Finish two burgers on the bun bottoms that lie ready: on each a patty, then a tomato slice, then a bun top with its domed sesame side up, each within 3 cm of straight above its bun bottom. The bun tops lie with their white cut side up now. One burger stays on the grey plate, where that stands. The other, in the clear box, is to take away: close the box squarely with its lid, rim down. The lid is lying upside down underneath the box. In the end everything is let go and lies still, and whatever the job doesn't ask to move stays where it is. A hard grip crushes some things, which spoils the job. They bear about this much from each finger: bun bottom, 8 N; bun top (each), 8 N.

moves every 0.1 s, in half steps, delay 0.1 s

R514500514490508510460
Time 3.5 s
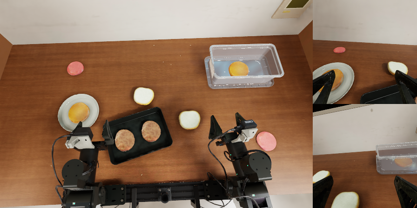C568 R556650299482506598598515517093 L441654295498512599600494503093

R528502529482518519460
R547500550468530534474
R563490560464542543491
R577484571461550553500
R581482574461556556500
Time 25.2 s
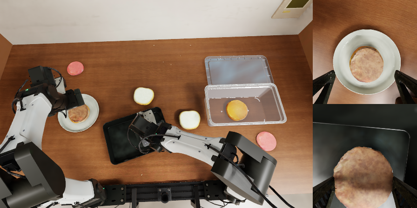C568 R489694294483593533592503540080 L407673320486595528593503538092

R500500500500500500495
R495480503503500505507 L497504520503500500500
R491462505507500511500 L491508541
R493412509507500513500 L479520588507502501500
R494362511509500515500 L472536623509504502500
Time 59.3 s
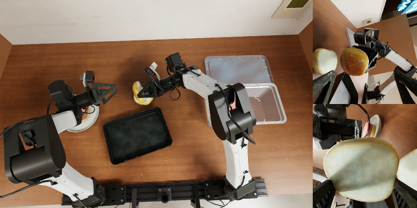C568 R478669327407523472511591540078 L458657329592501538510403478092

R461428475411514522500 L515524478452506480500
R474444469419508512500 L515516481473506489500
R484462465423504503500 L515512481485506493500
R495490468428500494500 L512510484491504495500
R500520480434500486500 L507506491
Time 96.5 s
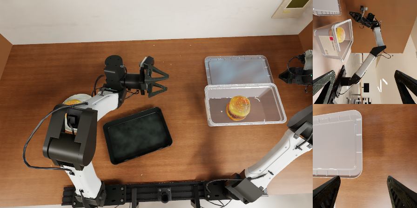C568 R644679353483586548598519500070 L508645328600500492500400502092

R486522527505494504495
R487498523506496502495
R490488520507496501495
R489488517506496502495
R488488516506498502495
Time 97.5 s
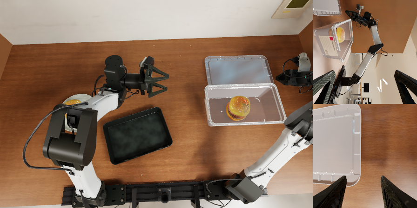C568 R644684355480585548598521502052 L508645328600500492500400502092

R499496502502500501495
R502496501500500500495
R503498500500500500495
R503500500500500500495
R500506497499500502495
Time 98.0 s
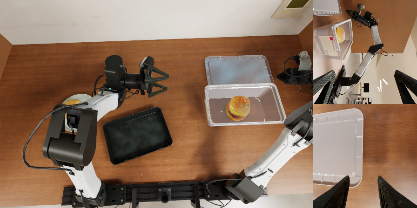C568 R643682356480584550598521503041 L508645328600500492500400502092

R500508497497500500495
R500508497497500500495
R500506497497500500495
R501502498500500500495
R503498500501500498495
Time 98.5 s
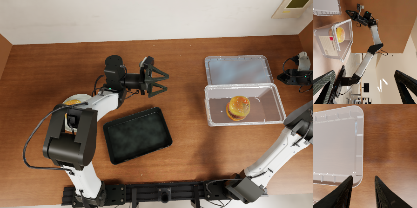C568 R643684356479585549597522503033 L508645328600500492500400502092

R503498500501500498495
R503498500501502498495
R503498500501502498495
hold
R498496496
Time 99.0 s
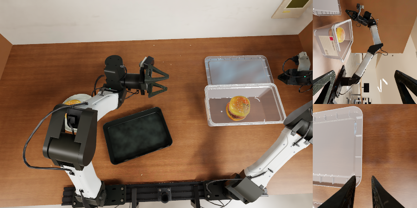C568 R643684356479585549598522503024 L508645328600500492500400502092

R500492497
R501488498
R503484500
R503482502
R503482502
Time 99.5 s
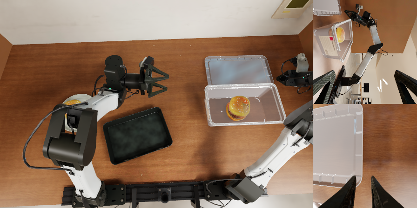C568 R643686355479585548597523503024 L508645328600500492500400502092

R503484502
R502488501
R495502509
R489518517497500500500
R483536522
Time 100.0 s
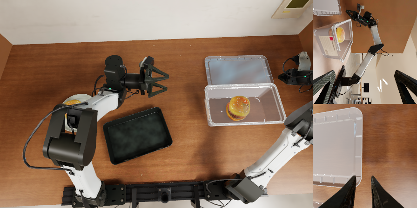C568 R643683356481585550598521502024 L508645328600500492500400502092

R479550530
R481564534
R485578529496500505500
R487584520492502507500
R486582512491502508500
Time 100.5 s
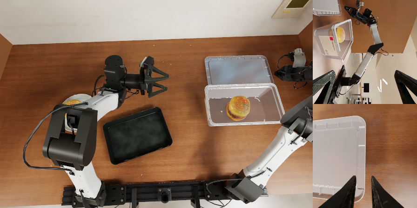C568 R641685362482584552598519503024 L508645328600500492500400502092

R488570506492500507500
R490560503492500507500
R491556498492500507500
R491556495491500505500
R491556495491498505500
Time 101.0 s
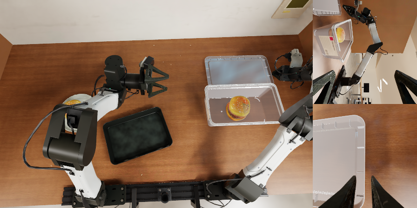C568 R641687364483583552598519502024 L508645328600500492500400502092

R491556495489498507500
R490552497492498507500
R493532499495498503500
R499504502
hold
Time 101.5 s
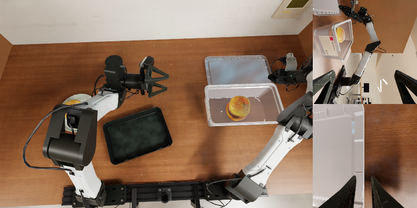C568 R640695363480585549598522502024 L508645328600500492500400502092

hold
hold
hold
R500500500500500500476
R500500500500500500476
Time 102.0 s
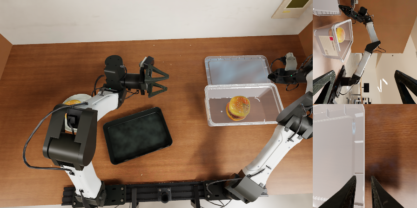C568 R639695363480585549598522502015 L508645328600500492500400502092

R500500500500500500495
hold
hold
hold
R503480502504500498499 L518500506502496501480
R503460505507500495499 L537502511502494501480
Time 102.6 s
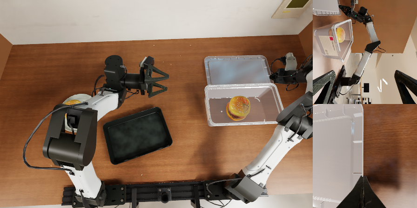C568 R639695363480585549598522502001 L508645328600500492500400502088

R505414507515500491499 L581504523502488504490
R507366508521500486499 L621504534502484507500
R505318507529500482499 L629508540502484507500
R505282507536500480499 L615520548499480507500
R497282485534500483499 L579530542498482506500
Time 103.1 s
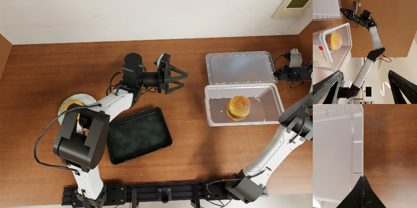C568 R640683364484583553599517503001 L526642329600503497502400499073

R486300463526500490499 L557530535496486505500
R472336429513498500499 L530524526498492503500
R467360403505498507499 L520522520496496502500
R468376383500498510499 L513522516
R465382376500498510499 L511524511
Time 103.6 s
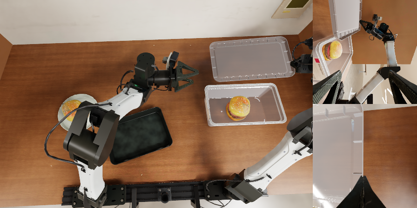C568 R635653353486581557599514505001 L534643333600504503504400499073

R465396386500498510499 L513524510
R463412395501498508499 L511522509
R471456421501498508499 L509518505
R477492439501498508499 L506510502
R481530462498498509499 L504502501
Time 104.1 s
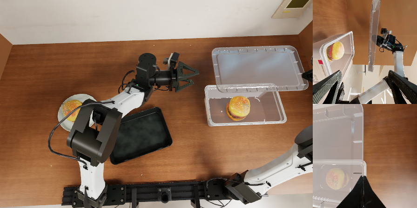C568 R629642331479584550597523503001 L535646334600505503505400501073

R489552479499498507499
R491538488502500504499
R491518488
R495494491506502502499
R495480491507502501499
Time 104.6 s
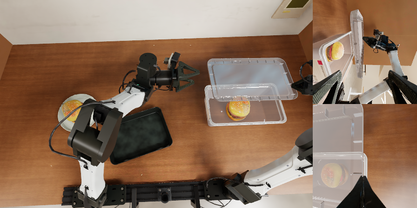C568 R628655329475585546596527503001 L535646334600505503505400500073

R496474492507502501499
R496474492507502501499
R496474492507502501499
R496474492507502501499
R496474492507502501499
R497478495507502501499
R496488499
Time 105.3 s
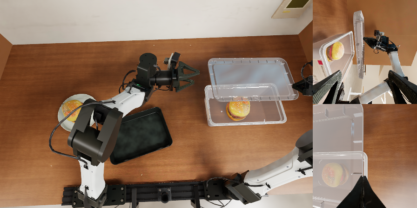C568 R628652329475584548596526503001 L535646334600505503505400501073

hold
R499504502
hold
hold
hold
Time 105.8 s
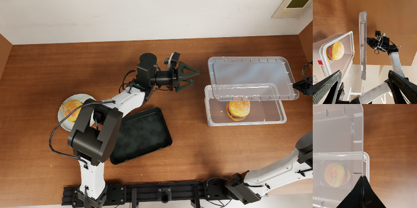C568 R628651328475583549596527504001 L535646334600505503505400501073

hold
L521504499502498501500
L541508499503496500500
L564508500
L573508504
L561500510503494500500
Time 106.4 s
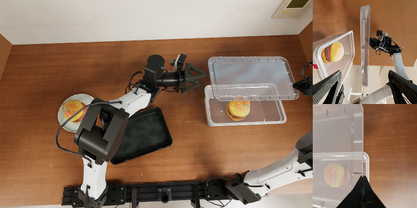C568 R628651328475583549596527504001 L545648333600505502505400500073

L544498512503494500500
L521496512503494500500
L507498511
L499500507
L498500506
